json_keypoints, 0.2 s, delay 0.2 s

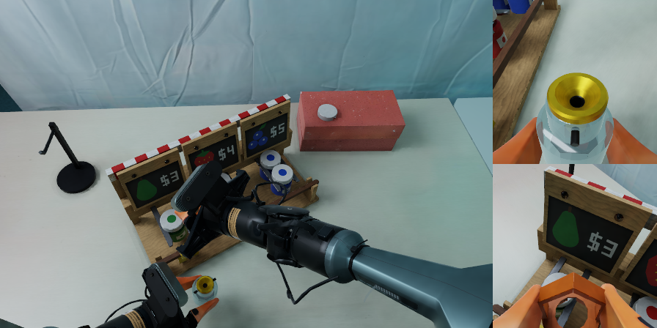R 311 36 200, 54 65 -53, 80 -59 9, 43. L 198 21 78, 52 -71 -48, -82 -57 -6, 46. Camera -13 -46 746, 59 -3 -80, -5 -100 0
{"right": {"points": [245.7, -42.4, 263.8, 285.4, 54.8, 197.5, 336.1, 17.3, 203.2]}, "left": {"points": [135.4, 105.7, 135.1, 170.9, 2.3, 75.6, 225.1, 39.7, 79.5]}}

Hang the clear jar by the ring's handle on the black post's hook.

{"right": {"points": [220.1, -59.7, 256.9, 246.0, 45.1, 203.4, 265.1, 39.4, 205.4]}, "left": {"points": [132.4, 154.0, 150.8, 153.8, 51.3, 91.5, 173.7, 56.6, 93.2]}}
